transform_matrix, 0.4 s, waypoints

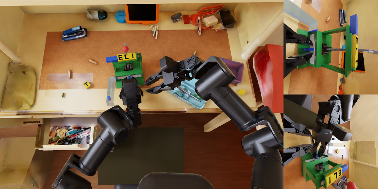R 480 22 122, -11 74 -66, 99 11 -4, 25. L 550 108 35, 86 9 -50, 11 -99 0, 23. Camera 150 58 974, 33 -1 -94, -2 -100 0
right matrix: -0.043 0.993 -0.108 0.480 0.661 0.109 0.742 0.022 0.749 -0.040 -0.662 0.122; gripper: 0.025
left matrix: 0.497 0.109 0.861 0.550 0.057 -0.994 0.092 0.108 0.866 0.004 -0.500 0.035; gripper: 0.023

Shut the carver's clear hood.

right matrix: -0.043 0.993 -0.109 0.480 0.661 0.110 0.742 0.022 0.749 -0.040 -0.661 0.122
left matrix: 0.496 0.102 0.862 0.529 0.051 -0.995 0.089 0.106 0.867 0.000 -0.499 0.050; gripper: 0.026
